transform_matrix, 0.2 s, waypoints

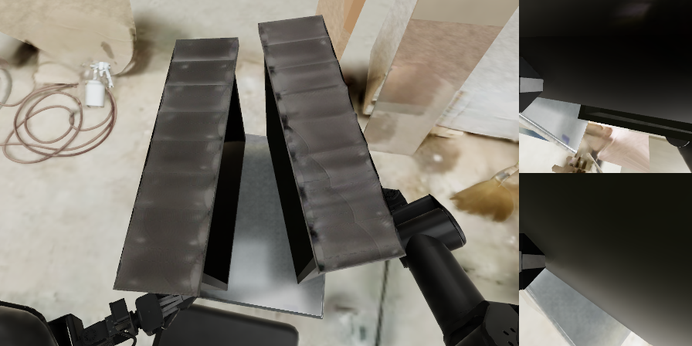R 473 -278 59, 28 61 -74, 85 -51 -10, 0. L 169 25 83, 57 -77 -27, -79 -61 9, 0. Camera 176 -171 872, 39 11 -92, 18 -98 -4
right matrix: 0.442 0.852 0.281 0.473 0.602 -0.514 0.611 -0.278 0.665 -0.101 -0.740 0.059; gripper: 0.000
left matrix: 0.234 -0.787 0.571 0.169 -0.163 -0.611 -0.775 0.025 0.959 0.088 -0.271 0.083; gripper: 0.000

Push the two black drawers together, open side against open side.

right matrix: 0.430 0.862 0.270 0.459 0.594 -0.495 0.634 -0.255 0.680 -0.112 -0.725 0.059
left matrix: 0.248 -0.781 0.574 0.184 -0.178 -0.619 -0.765 0.027 0.952 0.087 -0.292 0.083
